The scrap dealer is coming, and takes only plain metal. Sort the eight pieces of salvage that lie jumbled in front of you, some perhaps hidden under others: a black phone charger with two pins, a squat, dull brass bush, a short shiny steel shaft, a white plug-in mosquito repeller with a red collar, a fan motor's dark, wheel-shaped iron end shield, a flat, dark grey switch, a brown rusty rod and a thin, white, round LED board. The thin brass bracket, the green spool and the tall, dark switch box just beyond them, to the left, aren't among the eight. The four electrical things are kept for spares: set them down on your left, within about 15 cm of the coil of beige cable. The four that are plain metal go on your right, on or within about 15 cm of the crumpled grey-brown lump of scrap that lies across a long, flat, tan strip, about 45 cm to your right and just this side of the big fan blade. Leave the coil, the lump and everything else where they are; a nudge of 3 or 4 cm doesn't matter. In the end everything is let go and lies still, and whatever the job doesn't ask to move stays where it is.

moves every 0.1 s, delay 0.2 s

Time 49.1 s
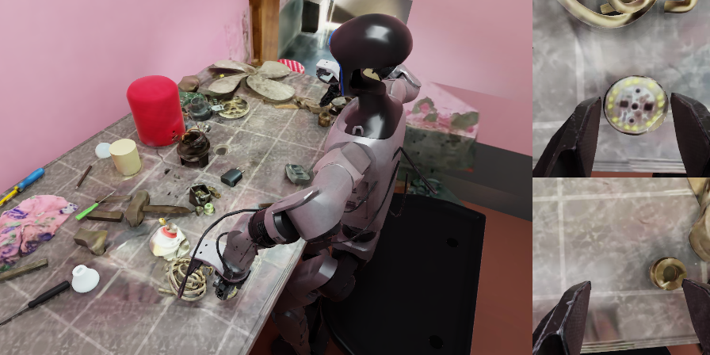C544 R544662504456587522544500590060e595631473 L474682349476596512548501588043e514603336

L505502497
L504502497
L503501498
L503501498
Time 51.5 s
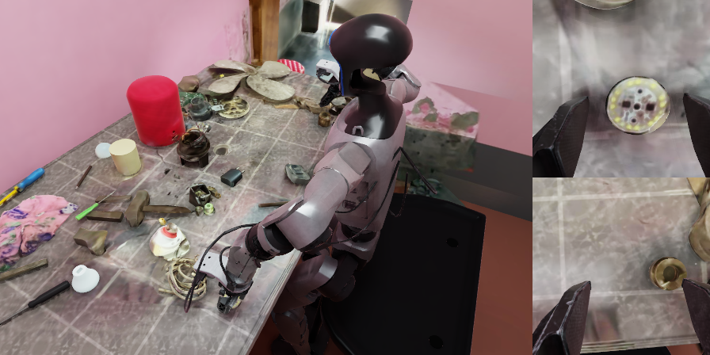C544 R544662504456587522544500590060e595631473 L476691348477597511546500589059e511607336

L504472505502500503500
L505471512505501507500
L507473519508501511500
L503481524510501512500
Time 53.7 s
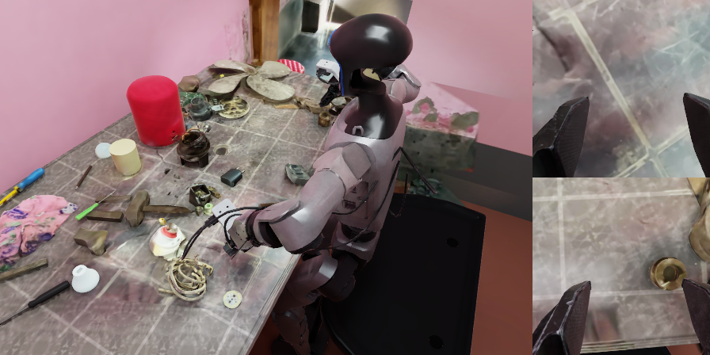C544 R544662504456587522544500590060e595631473 L481684389493582557586476545059e505612339

L529495559508543503500e467521531
L531493556507544504500e468518537
L530490552505544507500e470513543
L531489548503544510500e474508548
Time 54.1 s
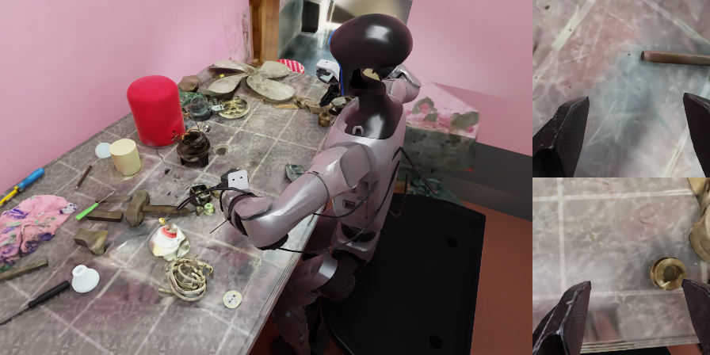C544 R544662504456587522544500590060e595631473 L488682410519576563597476500059e495619347

L530489543502543512500e478504551
L529489538501542514500e483500553
L526488534500540516500e489495554
L524488530499538518500e494491554
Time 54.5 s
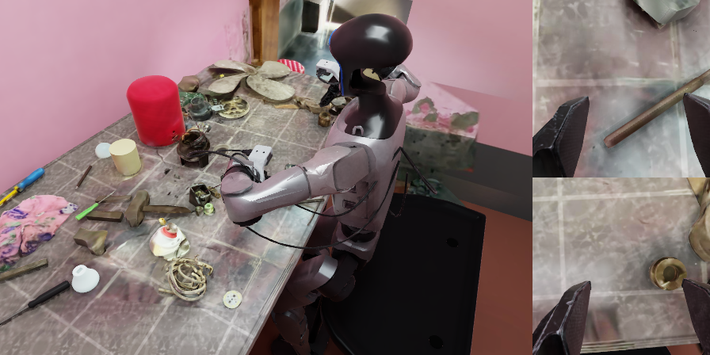C544 R544662504456587522544500590060e595631473 L502678430543577547582488444059e486622366

L521489527498535519500e500489553
L520490524498532519500e505487550
L517490522499529519500e509486547
L515490520499526519500e512486542
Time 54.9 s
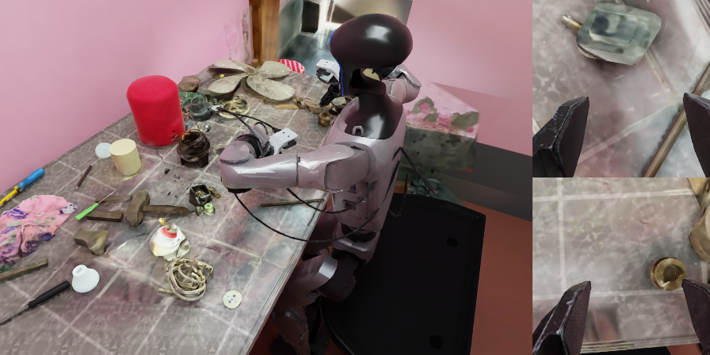C544 R544662504456587522544500590060e595631473 L513675440542587525551500414059e485620384

L514490518499523518500e514487538
L512491516499520517500e515488533
L510491514500516515500e514489527
L509492512501513512500e513490521
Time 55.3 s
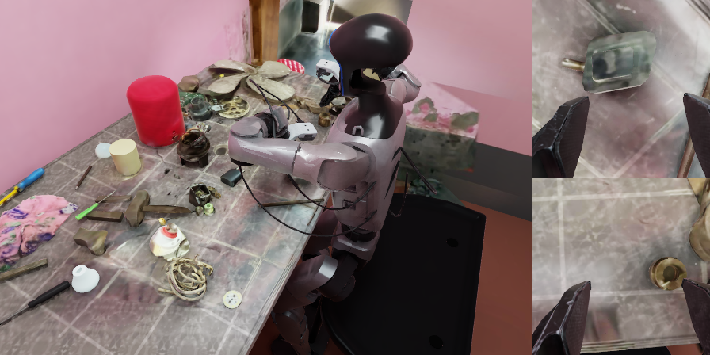C544 R544662504456587522544500590060e595631473 L519673445529595511523505403059e489616397

L507492510501510509500e510492516
L505494507501507506500e507494510
L503495505501504504500e504497506
L502496504501502502500
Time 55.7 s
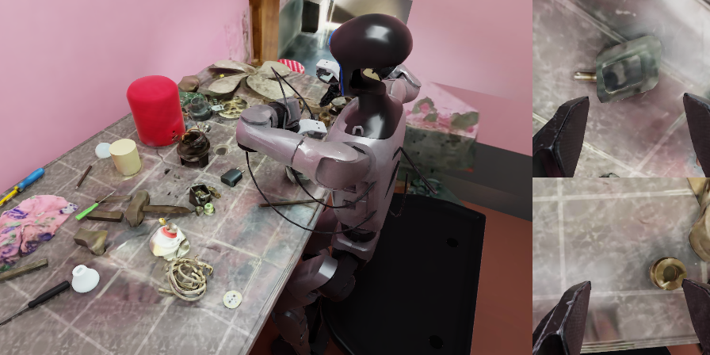C544 R544662504456587522544500590060e595631473 L522672448519598508510506401059e492614403

L503495504
L504495504
L504495505
L502496504
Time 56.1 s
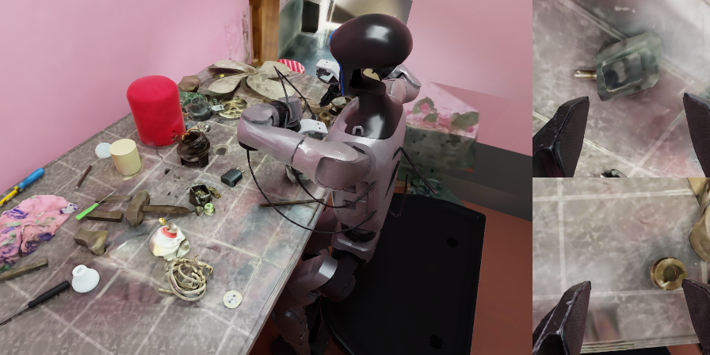C544 R544662504456587522544500590060e595631473 L522672448518598508509506401059e493614404

L501498503
hold
hold
hold
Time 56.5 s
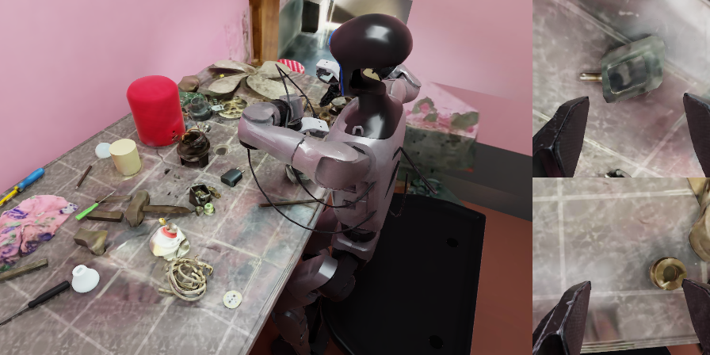C544 R544662504456587522544500590060e595631473 L522671449517598508508507401059e493613405

hold
L501506500500500500519
L501512500500500500519
L501517500500500500511
L501518500
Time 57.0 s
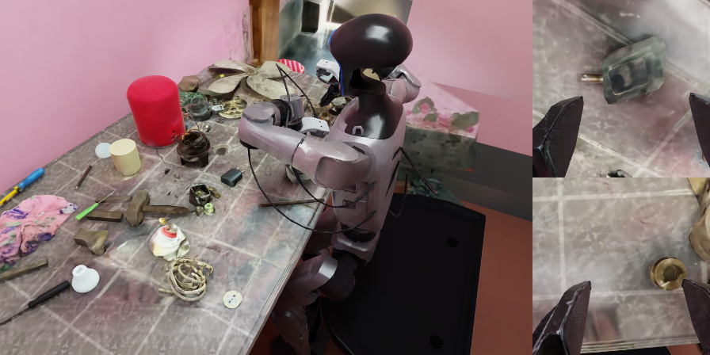C544 R544662504456587522544500590060e595631473 L523672449518598508508507401076e493614405

L501518500500500500505
L501519499499500500505
L500519500
L500519500
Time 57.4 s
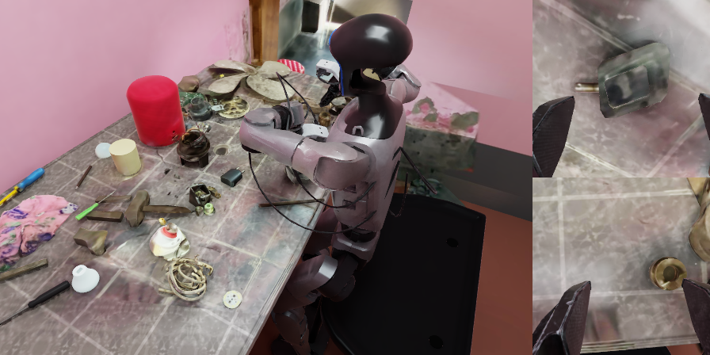C544 R544662504456587522544500590060e595631473 L523678449518598508508507401081e494618406

L500519500
L500516499
L501516499
L501517499
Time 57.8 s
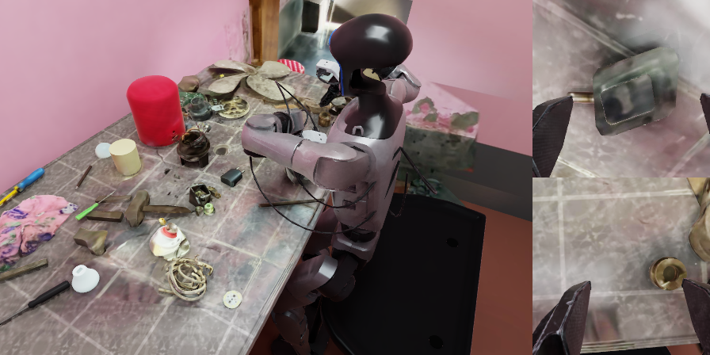C544 R544662504456587522544500590060e595631473 L524683449518598508508506401081e495622407

L501513499
L500511499
L500510498
L501508498500501500460
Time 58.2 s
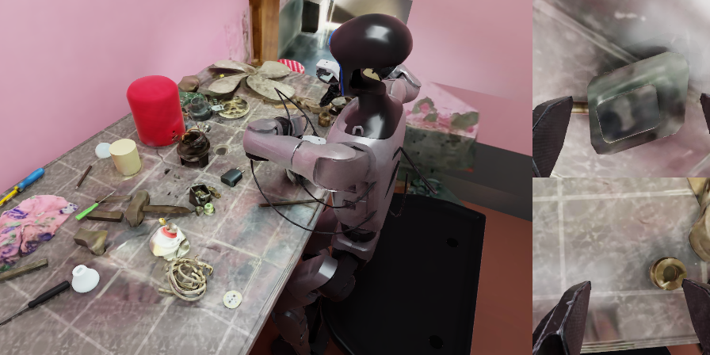C544 R544662504456587522544500590060e595631473 L524687450517598508508507401081e495624407

L501505498500501500460
L501503498499501500460
L501503497499500499460
L501503497499500499460
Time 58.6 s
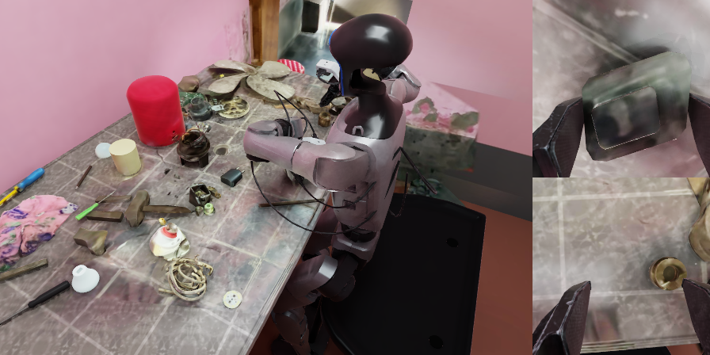C544 R544662504456587522544500590060e595631473 L524688450517598508508507401062e496625407

L501503497499500500460
L501497498
L500491498
L499476497
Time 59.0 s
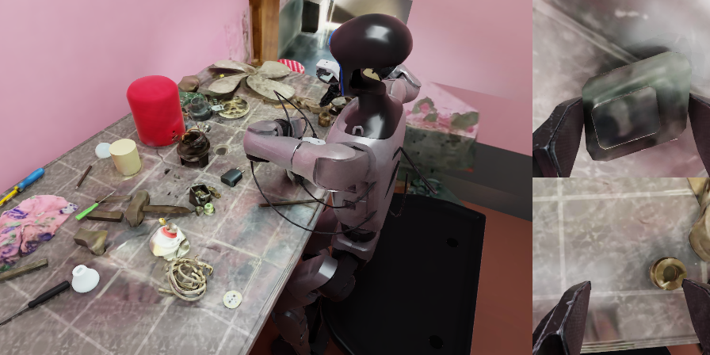C544 R544662504456587522544500590060e595631473 L524688450518598508507507401062e495624407

L500464498
L494453489
L488449481
L486456478
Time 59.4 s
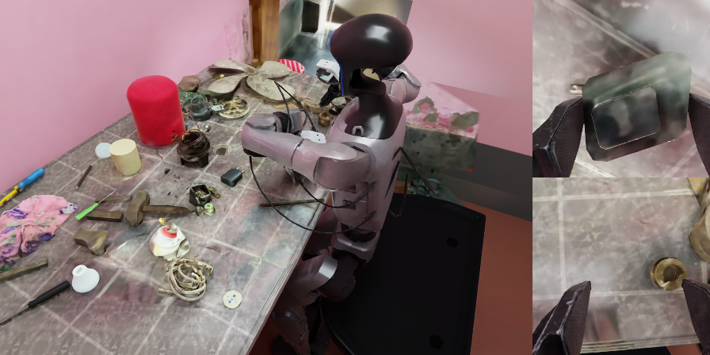C544 R544662504456587522544500590060e595631473 L521679449516598509508508401062e493618405

L492466482
L499482489
L501490496
L503496499
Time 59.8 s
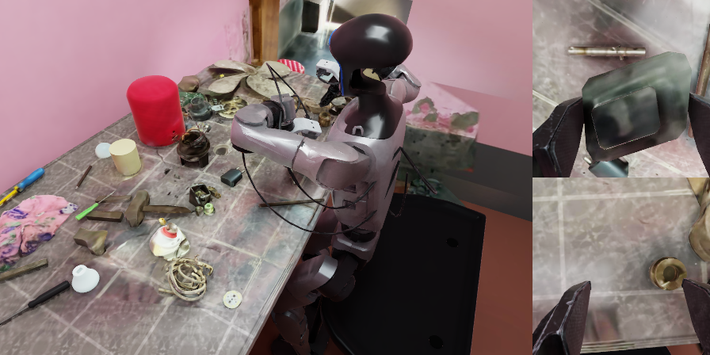C544 R544662504456587522544500590060e595631473 L515666443516598509509507401062e489610398

L502496500
L501496501
L501496501
L501497501
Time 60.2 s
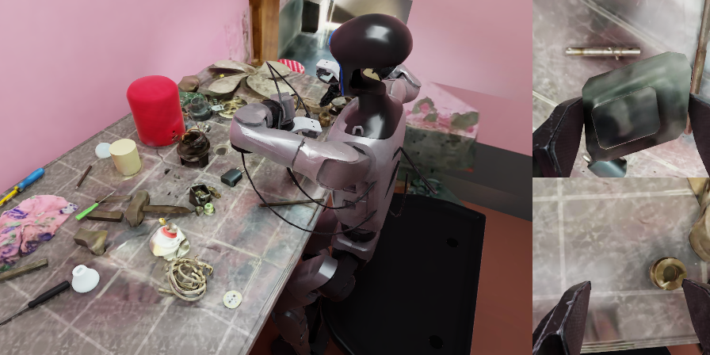C544 R544662504456587522544500590060e595631473 L516666443517598508508507401062e489610397

L501499500
hold
hold
hold
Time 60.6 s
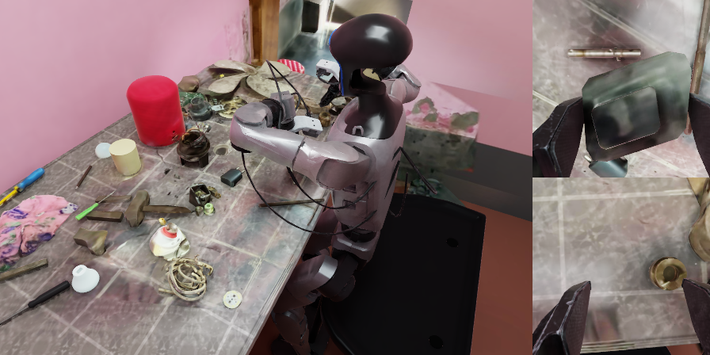C544 R544662504456587522544500590060e595631473 L517666443517598508508507401062e489609396

L497500500501498499490e499501497
L490501500501496497490e496503492
L481504498501492494490e493506485
L470507496501488492490e490509477
L458511490501483490490e489512469
L450514483502481490490e490514463
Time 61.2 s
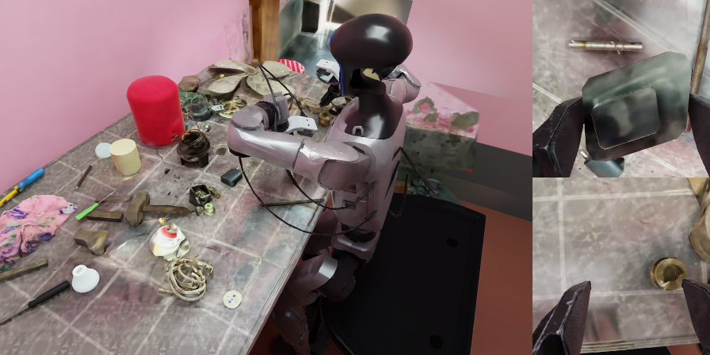C544 R544662504456587522544500590060e595631473 L510666442522597512517508402062e487611391

L444517473502479490490e493514458
L441519462502478491490e497513455
L441521449502478493490e501511454
L446521438501478494490e506509454
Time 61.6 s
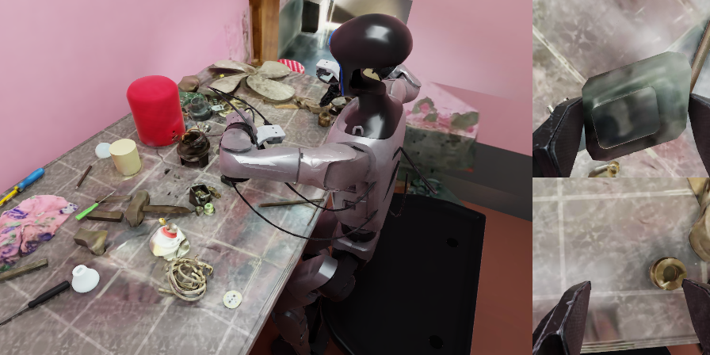C544 R544662504456587522544500590060e595631473 L490671433529593521544507410062e485615377

L454520431500480496490e510507457
L463518428498481497490e512505461
L472515429497484499490e513503466
L481511436497487500490e513501472
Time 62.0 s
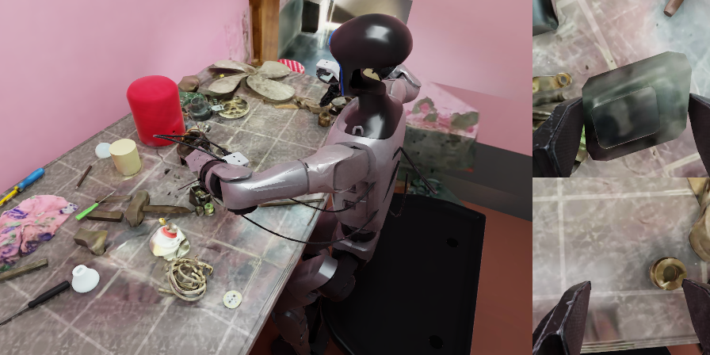C544 R544662504456587522544500590060e595631473 L471678409527592529567504426062e487618361

L489507448497490500490e511499479
L495505465498494500490e507499487
L499504482498497499490e503500494
L501504493
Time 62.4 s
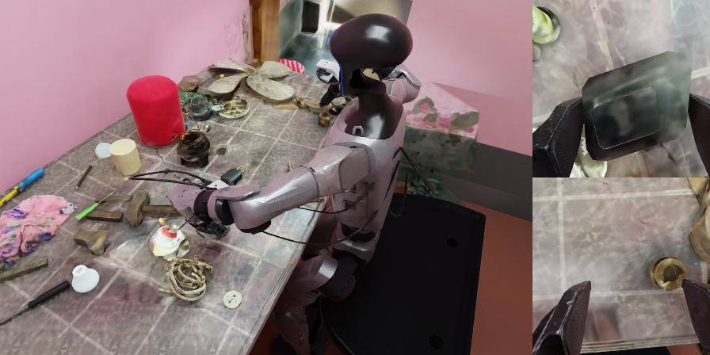C544 R544662504456587522544500590060e595631473 L465681390522593529576503435062e490618353

L501503496
L501502498
L502502498
L502502498
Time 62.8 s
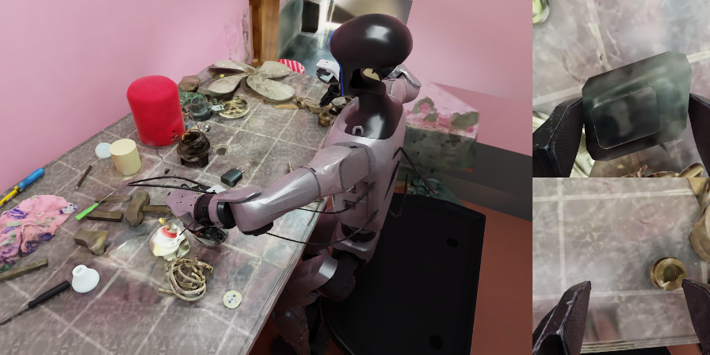C544 R544662504456587522544500590060e595631473 L464681389522593529576502435062e491618352

L501502498
L501502499
hold
hold
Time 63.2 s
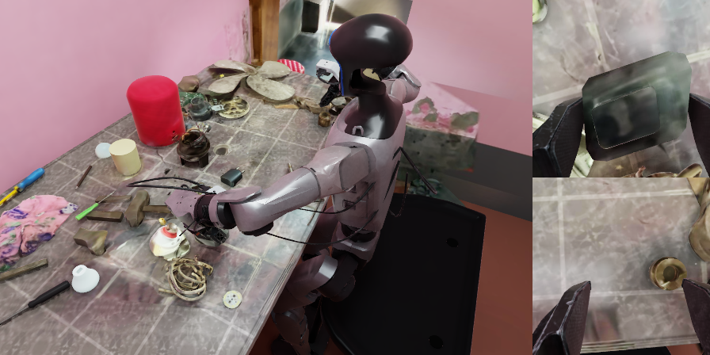C544 R544662504456587522544500590060e595631473 L465681389522593529577502436062e491618352

L500506500
L500512500
L500516500
L498512499
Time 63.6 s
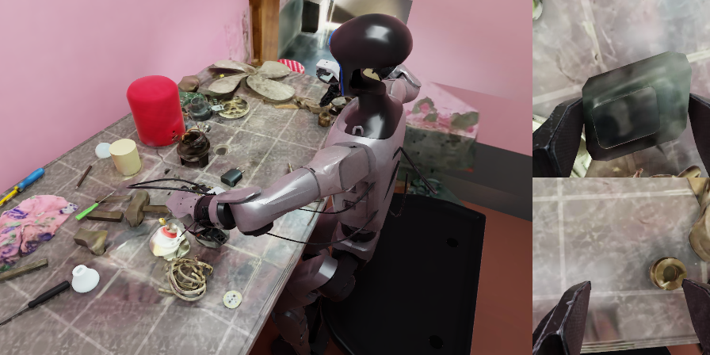C544 R544662504456587522544500590060e595631473 L466683388524593528576500436062e491619352

L498511499
L498512499
L499512499
L498510498
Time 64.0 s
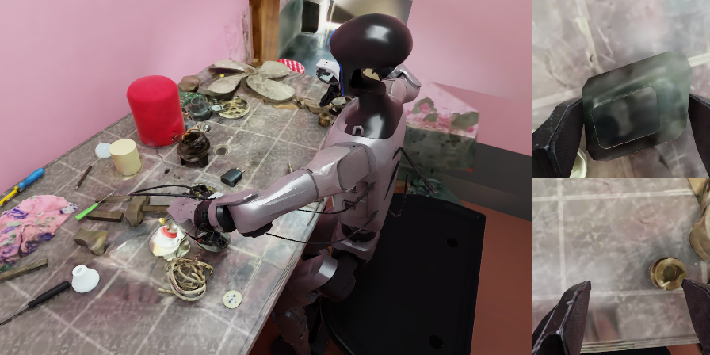C544 R544662504456587522544500590060e595631473 L466688389524593529577500436062e490622354

L498505498500500501518
L499502498500500501518
L500502498499500501516
L500501498
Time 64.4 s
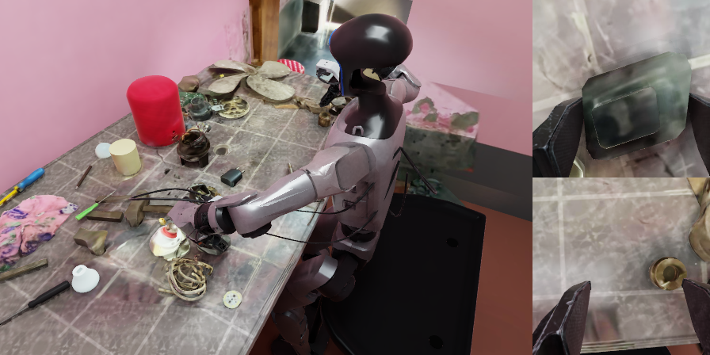C544 R544662504456587522544500590060e595631473 L465690389524593529577501436077e490623355

L500501497
L499501498
L499501498
L498489497
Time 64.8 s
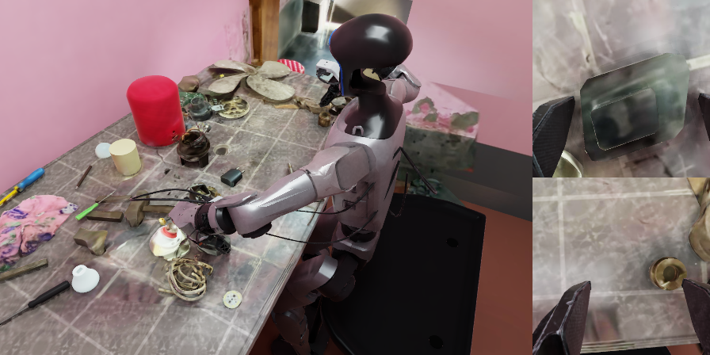C544 R544662504456587522544500590060e595631473 L465690389523593529577501436079e490623354

L497478497
L498462498500500500496
L501453500
L503447503501501499490
